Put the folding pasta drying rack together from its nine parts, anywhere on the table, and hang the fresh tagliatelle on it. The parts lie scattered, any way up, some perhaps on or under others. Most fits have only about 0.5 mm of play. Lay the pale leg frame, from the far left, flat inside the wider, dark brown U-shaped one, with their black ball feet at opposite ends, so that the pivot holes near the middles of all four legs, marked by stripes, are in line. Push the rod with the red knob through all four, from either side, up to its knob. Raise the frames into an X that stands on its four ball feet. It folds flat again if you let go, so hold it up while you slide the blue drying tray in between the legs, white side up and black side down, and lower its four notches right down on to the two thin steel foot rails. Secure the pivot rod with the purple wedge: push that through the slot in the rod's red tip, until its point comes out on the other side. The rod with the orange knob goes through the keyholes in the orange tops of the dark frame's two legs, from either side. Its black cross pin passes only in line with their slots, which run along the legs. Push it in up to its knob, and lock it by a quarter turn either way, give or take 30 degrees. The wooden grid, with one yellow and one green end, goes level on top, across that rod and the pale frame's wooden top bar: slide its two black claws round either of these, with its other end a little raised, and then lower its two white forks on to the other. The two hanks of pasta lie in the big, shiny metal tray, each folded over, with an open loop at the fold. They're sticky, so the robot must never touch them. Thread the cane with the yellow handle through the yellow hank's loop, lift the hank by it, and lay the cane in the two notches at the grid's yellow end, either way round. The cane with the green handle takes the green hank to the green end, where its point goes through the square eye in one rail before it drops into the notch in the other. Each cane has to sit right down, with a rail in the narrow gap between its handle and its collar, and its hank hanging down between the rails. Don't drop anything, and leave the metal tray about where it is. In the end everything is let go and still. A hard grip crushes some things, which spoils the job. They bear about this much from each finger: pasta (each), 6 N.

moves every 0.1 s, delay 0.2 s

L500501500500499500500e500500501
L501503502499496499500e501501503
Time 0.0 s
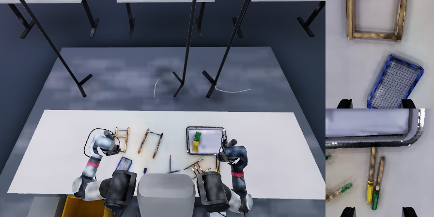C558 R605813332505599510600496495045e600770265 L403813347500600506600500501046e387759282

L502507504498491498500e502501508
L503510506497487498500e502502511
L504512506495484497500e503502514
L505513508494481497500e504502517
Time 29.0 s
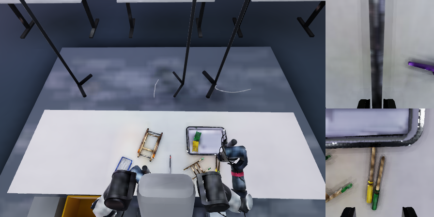C558 R605813332505599510600496495045e600770265 L463843298508600499506501600010e411776254

L500506499
L500506500
L500504500
L501503500
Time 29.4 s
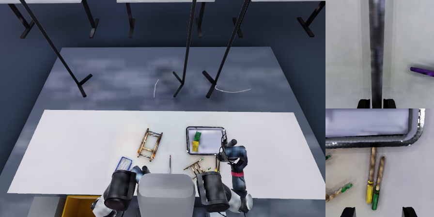C558 R605813332505599510600496495045e600770265 L463845298508600499506501600010e411776254

L501504500
L501504500
L500503500
L501503500
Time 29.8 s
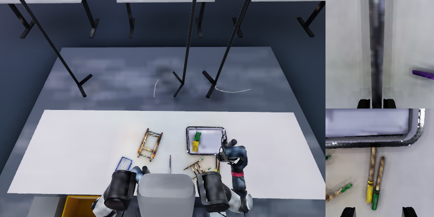C558 R605813332505599510600496495045e600770265 L462847298507600499506501600010e412777254

L501504500
L501503500
L500503500
L501503500
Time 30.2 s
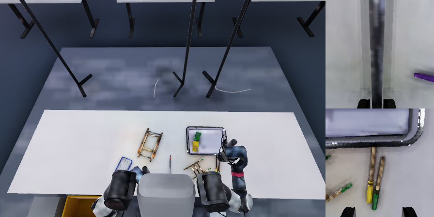C558 R605813332505599510600496495045e600770265 L463848298507600499506501600010e412777254

L500503500
L501503500e497500504
L501503500
L500504499
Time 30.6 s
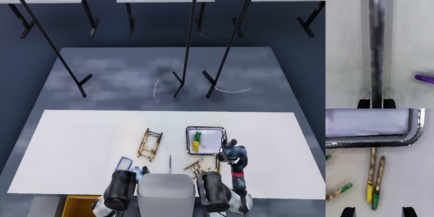C558 R605813332505599510600496495045e600770265 L463849298508600499506501600010e412777254

L500503499
hold
hold
hold
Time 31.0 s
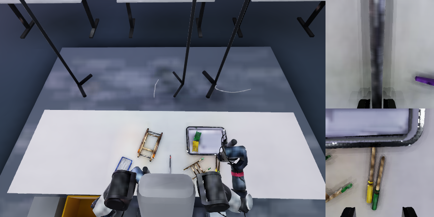C558 R605813332505599510600496495045e600770265 L463849298507600499506500600010e411777255

hold
hold
hold
L500500500500500500514
L500500500500500500513
L500500500500500500510
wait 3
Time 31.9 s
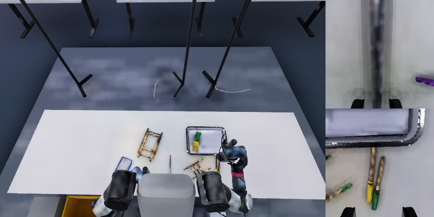C558 R605813332505599510600496495045e600770265 L463850298507600499506500600021e411777255

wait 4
L500480500
L499460500
L500471502
L500492501
hold
hold
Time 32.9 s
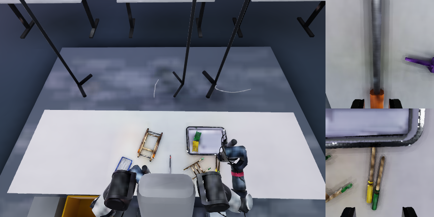C558 R605813332505599510600496495045e600770265 L463840298508600499507500600021e410776255

L502500500499501499500e501501502
L511501502499505497500e503504508
L523501506499510495500e506509518
L535500507499516493500e509513527
L543499508499521491500e512514535
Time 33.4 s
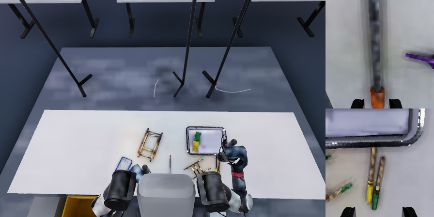C558 R605813332505599510600496495045e600770265 L466840299510599497512501599021e411777258

L548498507499525490500e515513542
L550496506500529491500e518511548
L549494504500532491500e521508553
L545492502500534492500e523503556
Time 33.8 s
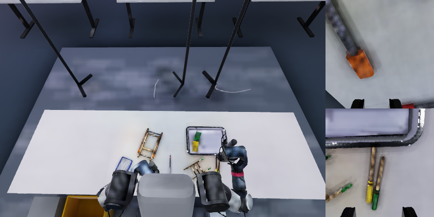C558 R605813332505599510600496495045e600770265 L483839301521597490543500590021e416782273

L539492502501534495500e526498557
L533492502501534497500e528493556
L525492503502533499500e528488553
L517493505502531501500e527484548
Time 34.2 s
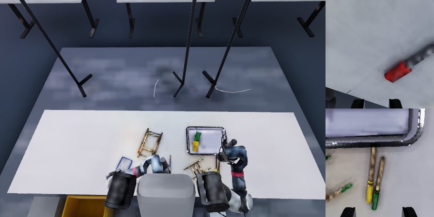C558 R605813332505599510600496495045e600770265 L501836301522595478581495559021e425783295

L511494506502529502500e526481543
L506495508503525503500e524479537
L503496509503521504500e521480531
L501497509502517504500e518482524
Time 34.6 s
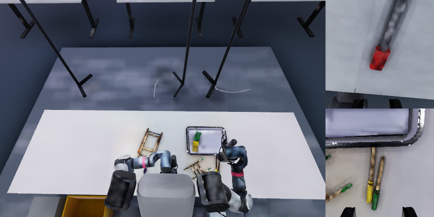C558 R605813332505599510600496495045e600770265 L507834302510596472598495518021e436777314

L500497507502512503500e513486517
L500498505501507501500e508492509
L501499501500503500500e503497503
hold
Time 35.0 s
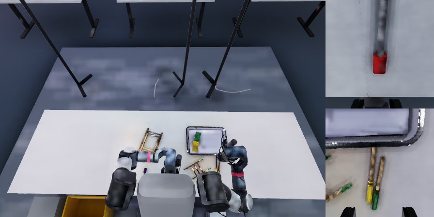C558 R605813332505599510600496495045e600770265 L507832305499597474600500497021e443770323

hold
hold
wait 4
L501506499500500500516
L501512498500500500516
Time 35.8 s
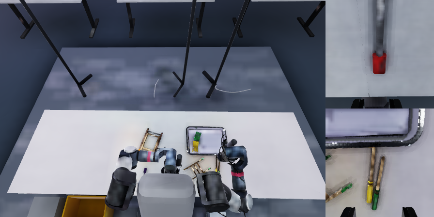C558 R605813332505599510600496495045e600770265 L507832305499597474600500495021e444770324

L500515498501501500509
L500514499e503498503
L501512499e503497504
L499511500
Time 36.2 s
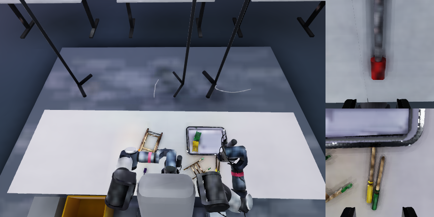C558 R605813332505599510600496495045e600770265 L508838304499597474600499494037e444770323

L499510499
L500509499
L500509500
L500508500
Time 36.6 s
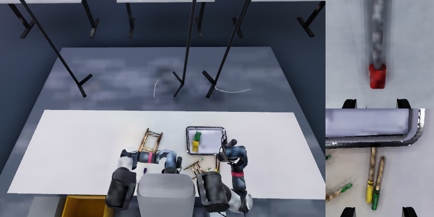C558 R605813332505599510600496495045e600770265 L508841304499597474600500495037e445770323

L500507500
L500506500
L500506500
L500506500
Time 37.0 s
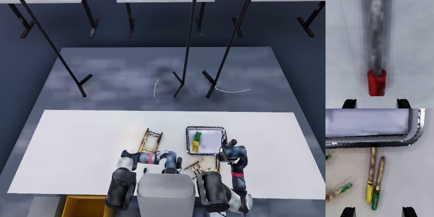C558 R605813332505599510600496495045e600770265 L508844304499597474600500495037e445771322

L500505500
L500504500e503498502
L500504500e503498503
L499504501
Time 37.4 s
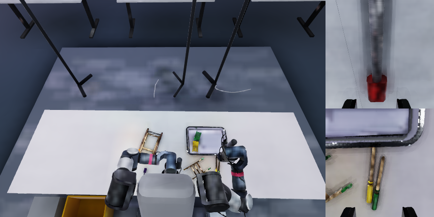C558 R605813332505599510600496495045e600770265 L508846303499597474600500494037e446771322

L499503500
L500503500
L500503500
L500503499
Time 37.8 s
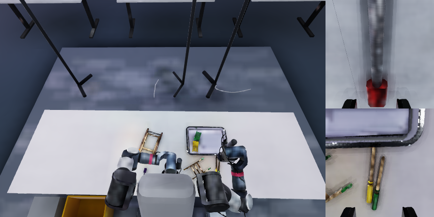C558 R605813332505599510600496495045e600770265 L508847304499597475600500495037e446771322

L500503499
L500503500
L499503501
L500503500
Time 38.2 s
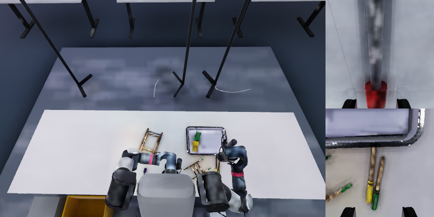C558 R605813332505599510600496495045e600770265 L508848303499597474600500495037e446771322

L500503500
L500503500
L500503501
hold
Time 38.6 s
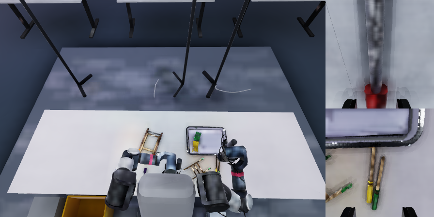C558 R605813332505599510600496495045e600770265 L508849303499597474600500495037e446771322

hold
hold
hold
hold
hold
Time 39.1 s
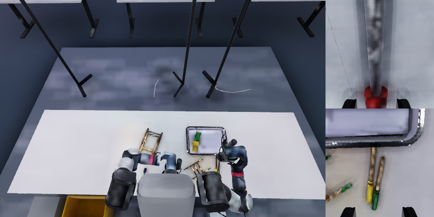C558 R605813332505599510600496495045e600770265 L508850303499597474600500494037e446772322

L500500500500501500463
L500500500500501500463
L499500500500500500477
L499500500500500501479
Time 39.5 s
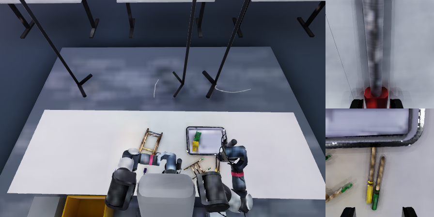C558 R605813332505599510600496495045e600770265 L508850303499597474600500494022e446772322

L500500500500500500479
L500500500500500500479
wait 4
L500490500
L500480500
L501470500
L500465501
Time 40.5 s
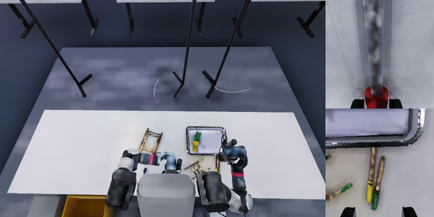C558 R605813332505599510600496495045e600770265 L508847303498597475600500493022e446771322

L501478501
L501493501
hold
hold
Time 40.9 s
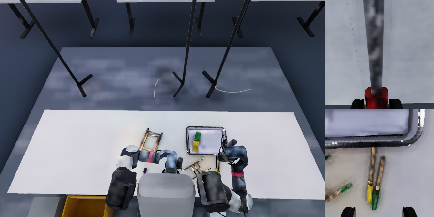C558 R605813332505599510600496495045e600770265 L508838303499597475600500493022e445768325

L501499500500498500490e500501499
L505500500500491499490e498505494
L511501501500483498490e495511488
L514502502501475497490e494516482
L516502504501469497490e492519477
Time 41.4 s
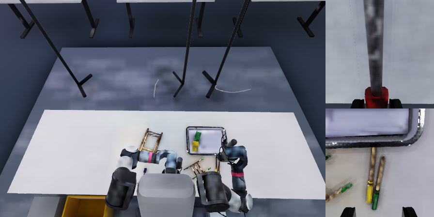C558 R605813332505599510600496495045e600770265 L510838303503597475600499507022e444771322

L515502507500465498490e492520472
L511502510499461498490e492520470
L506504512498460499490e490518468
L500505514498461500490e491516468
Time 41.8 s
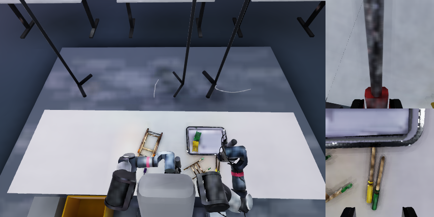C558 R605813332505599510600496495045e600770265 L515839306515597480587497549022e441777314

L496506515498463500490e492513470
L493506513498468501490e493510474
L492505510499476501490e496507480
L495502505499486500490e497504487
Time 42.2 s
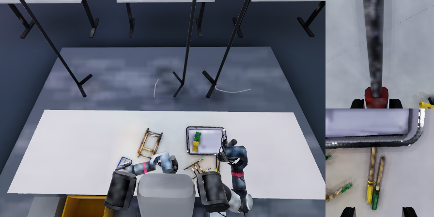C558 R605813332505599510600496495045e600770265 L514841312523597489548499588022e437783302

L498501502500494500490e499502495
hold
hold
hold
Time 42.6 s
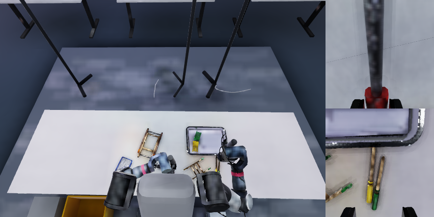C558 R605813332505599510600496495045e600770265 L512842314524597492532500595022e436785297

hold
L501503500
L501505500
L500506500
L500506500
L500506500e497497507
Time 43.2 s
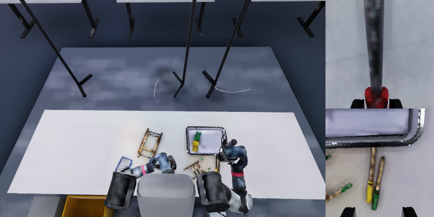C558 R605813332505599510600496495045e600770265 L513843314525597493531499595022e436785297

L500505500e497497509
L498504500
L499504499
L499504499
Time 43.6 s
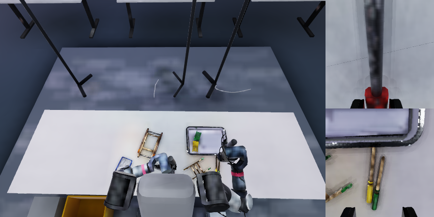C558 R605813332505599510600496495045e600770265 L513845314525597493531499595022e436784299

L499504500
L499504500
L499504499
L500504499e498497507
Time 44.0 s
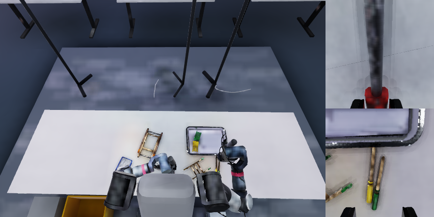C558 R605813332505599510600496495045e600770265 L513846314525597493531499595022e435784299

L500504499e498497508
L498503501
L499503500
L499503500
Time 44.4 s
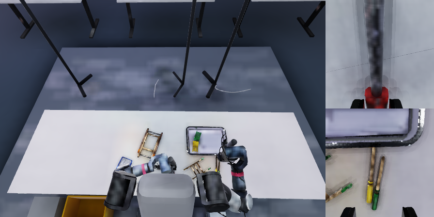C558 R605813332505599510600496495045e600770265 L513848314525597493531499595022e435784300

L499503499
L500503499
L500504500
L499503500
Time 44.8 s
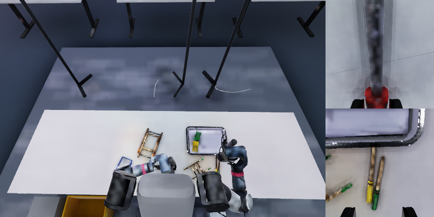C558 R605813332505599510600496495045e600770265 L513848314525597493531499595022e435784301

Le498498506
Le499498506
hold
hold
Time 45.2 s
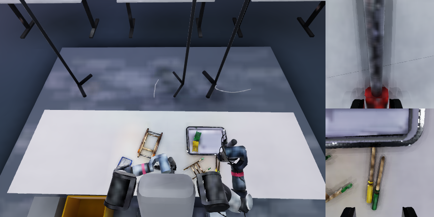C558 R605813332505599510600496495045e600770265 L513849314525597493531499595022e435783301

hold
L500500499499500500514
L500500500499500500513
L500500501500500500510
hold
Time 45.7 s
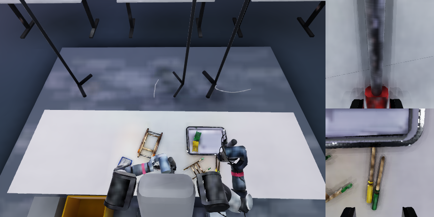C558 R605813332505599510600496495045e600770265 L513849314525597492531500595027e435783302

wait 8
L498484500
L497467501
L499459501
L500459500
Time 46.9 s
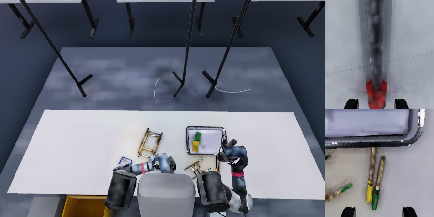C558 R605813332505599510600496495045e600770265 L512845314524597492531500595033e434782303

L500460500
L501460500
L502476499e501491517
L503492499e498493512
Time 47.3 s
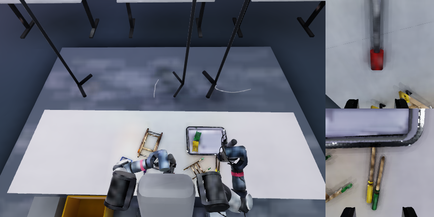C558 R605813332505599510600496495045e600770265 L511829314524597492531500595033e434781307

hold
L499500498
L500500498
L500500498
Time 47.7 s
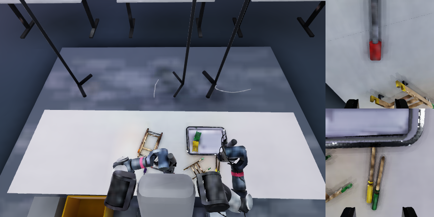C558 R605813332505599510600496495045e600770265 L512824315525597493531499595033e434779311

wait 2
L498502503e499500500
L493508513501501502500e497498503
L485515529502501505500e495496506
L476520543502501507500e493493509
L467523553503500507500e490491510
L458524561503500508500e487489511
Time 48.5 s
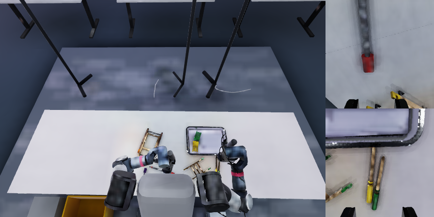C558 R605813332505599510600496495045e600770265 L508829322520598493534499594033e433777312

L449522565502500509500e488488513
L442518567502499508500e487486513
L437514565502499507500e486486513
L434510560501498506500e486485512
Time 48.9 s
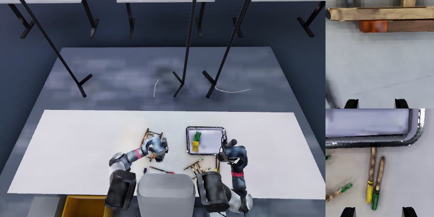C558 R605813332505599510600496495045e600770265 L490838347509600497536500593033e428773317

L434505554501498504500e487485511
L437501546501498503500e488486509
L443499537501497502500e490487508
L452498529501498501500e491489506
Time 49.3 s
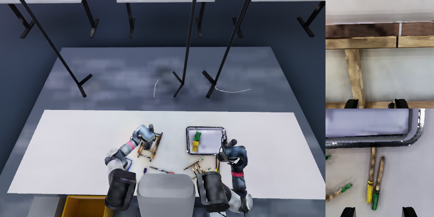C558 R605813332505599510600496495045e600770265 L464842371502600498536501593033e423767322

L463497520501498501500e494492504
L479498511e496495502
L492499505e498498501
L498499502
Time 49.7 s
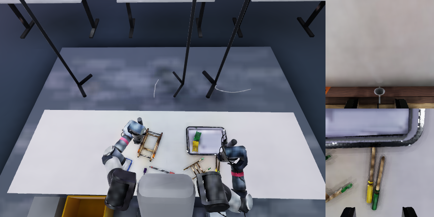C558 R605813332505599510600496495045e600770265 L446841381500600500534500594033e420763324

hold
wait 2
R497502501500498500500e500500500
R489507503500493500500e499501500
R477514506501486500500e497503499
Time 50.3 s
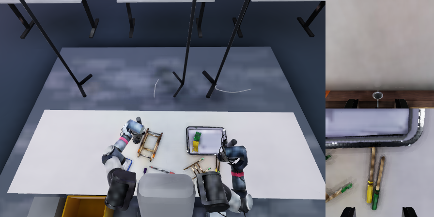C558 R604813332505599510600496495045e600770265 L445841382500600500534500594033e420763325

R464521507502480500500e495504498
R451526505502476502500e494505497
R440528502503472503500e493505496
R431528498504468504500e492505495
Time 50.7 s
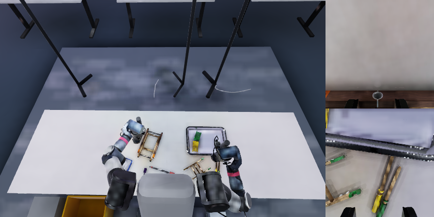C558 R593819335502599513598496518045e599771264 L445841382500600500534500594033e420763325

R422527490505466506500e491506494
R416523483506467509500e491505493
R414517475506468510500e492505493
R416510469507469511500e492504493
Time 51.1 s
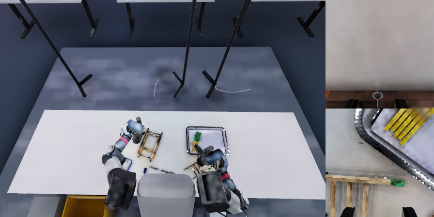C558 R563830334487597519580499561045e596773263 L445841382500600500534500594033e420763325

R421504466507472512500e492504493
R432499465506477511500e493503494
R444495468505481510500e494503495
R458494475503486508500e496502496
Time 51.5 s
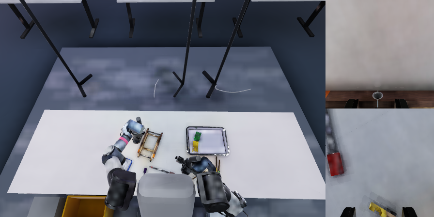C558 R530834322464592518547501588045e593775260 L445841382500600500534500594033e420763325

R475496485502492505500e497501498
R490498494501497502500e499500499
R498499499
hold
